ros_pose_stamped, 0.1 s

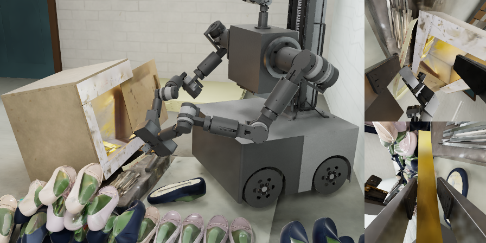R 512 -13 165, 38 71 -59, -27 -53 -81, 28. L 567 51 224, 34 -80 -49, 66 -17 73, 85. Camera 960 1612 909, -33 -88 -34, -94 35 0
right_pose: {position: {x: 0.5125, y: -0.0125, z: 0.1655}, orientation: {x: -0.867, y: 0.209, z: -0.111, w: 0.438}}
right_gripper: {position: 0.0280}
left_pose: {position: {x: 0.5674, y: 0.0512, z: 0.2238}, orientation: {x: 0.764, y: 0.403, z: -0.044, w: 0.503}}
left_gripper: {position: 0.0850}

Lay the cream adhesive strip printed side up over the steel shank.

right_pose: {position: {x: 0.5232, y: 0.0056, z: 0.2087}, orientation: {x: -0.781, y: 0.332, z: -0.026, w: 0.528}}
right_gripper: {position: 0.0217}
left_gripper: {position: 0.0860}
